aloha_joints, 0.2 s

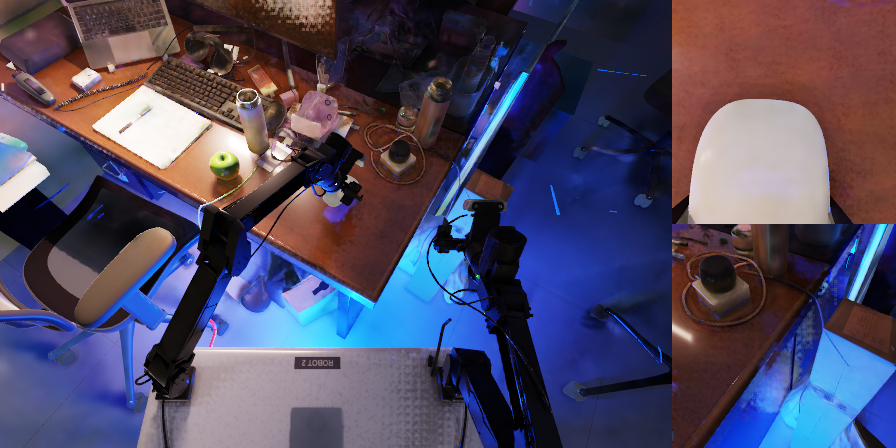R joints -6 43 32 -14 -4 -2, 302 -321 170, 90 -1 -44, -2 -100 0, 86. L joints -37 142 131 -49 1 3, 480 -56 43, 37 -30 -88, -63 -78 0, 59. Camera -111 -26 872, 50 -2 -87, 0 -100 2
[-0.640, 2.472, 2.290, -0.858, 0.017, 0.046, 0.67, -0.099, 0.750, 0.566, -0.240, -0.077, -0.037, 0.97]

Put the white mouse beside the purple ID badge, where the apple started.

[-0.623, 2.455, 2.282, -0.860, 0.019, 0.054, 0.51, -0.099, 0.750, 0.566, -0.240, -0.077, -0.037, 0.98]
